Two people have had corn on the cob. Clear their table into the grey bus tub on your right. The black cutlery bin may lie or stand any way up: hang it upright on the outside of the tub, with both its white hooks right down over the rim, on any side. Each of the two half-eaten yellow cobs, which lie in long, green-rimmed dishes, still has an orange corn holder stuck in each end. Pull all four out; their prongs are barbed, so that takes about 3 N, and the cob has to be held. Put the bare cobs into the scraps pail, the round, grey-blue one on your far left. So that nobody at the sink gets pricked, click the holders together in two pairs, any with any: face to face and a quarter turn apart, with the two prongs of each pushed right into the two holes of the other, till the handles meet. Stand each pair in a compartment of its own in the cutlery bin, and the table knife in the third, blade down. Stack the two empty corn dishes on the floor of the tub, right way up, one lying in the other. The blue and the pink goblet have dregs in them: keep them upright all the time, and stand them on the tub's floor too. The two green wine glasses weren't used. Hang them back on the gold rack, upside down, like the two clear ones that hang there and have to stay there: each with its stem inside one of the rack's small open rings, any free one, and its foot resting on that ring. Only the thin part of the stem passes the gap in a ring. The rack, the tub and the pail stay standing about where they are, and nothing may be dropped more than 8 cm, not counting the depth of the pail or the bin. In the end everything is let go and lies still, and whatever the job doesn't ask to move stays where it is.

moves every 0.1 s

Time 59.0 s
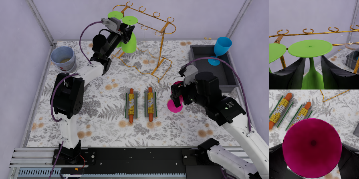C560 R547680354459557571586499551078 L494655431558467575580504440030

R514473519500506500490 L498504501
R518475527502507501490 L497504499
R520484530502507500490 L496504497
R526485537503509500490 L495504495
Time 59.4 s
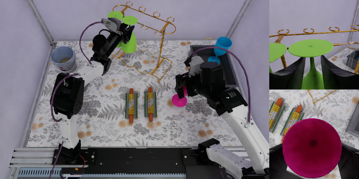C560 R553677362467560573591500541078 L494656431558467575580504440030

R518485530504506500490 L495504495
R516483533505505501490 L491501490
R517479537507506501490 L488496485
R523476547508509501490 L484494479
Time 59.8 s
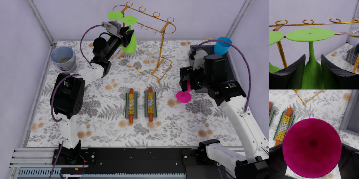C560 R560679370474563573594501533078 L493662430558471576580503440030

R518477539509507501490 L486485480503501499500
R518478539509507501490 L481483476503501499500
R520477541509508500490 L477485474
R526475548509510500490 L472489469501500499500
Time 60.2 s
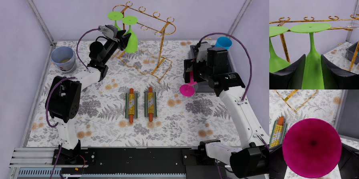C560 R565678379480563575597501525078 L489662425557472577581503441030

R521477541508508500490 L478484474
R523478540508509500490 L477485475501499499540
R525478541508510500490 L475491475498498499540
R530476548509512500490 L469503473494497500540
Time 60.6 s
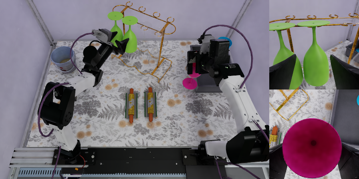C560 R570678389486563577598501517078 L483661418555472579582503443071

R526479541508511500490 L474501479495498500523
R527480540508512500490 L474506482491496501518
R528479540508512500490 L474514484488495502507
R533476547508514499490 L470525482483494503500
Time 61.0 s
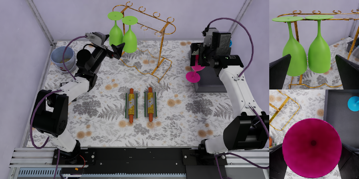C560 R576677399493563578600501508078 L476662413552477582584501446090

R529479540508512499490 L474520486486495502500
R529481539507513499490 L472521487486494502500
R530481539507513499490 L471524487485493502500
R535478545507515499490 L467531484482492503500
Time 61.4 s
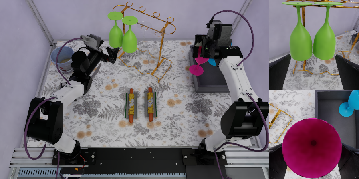C560 R581677408500562579600500500078 L470666410549486586587498450090

R531481536506513499490 L473523486485493502500
R532485534505514499490 L473523485485493502500
R533486534505514500490 L472526484485493502500
R537483541505515500490 L467532482482491503500
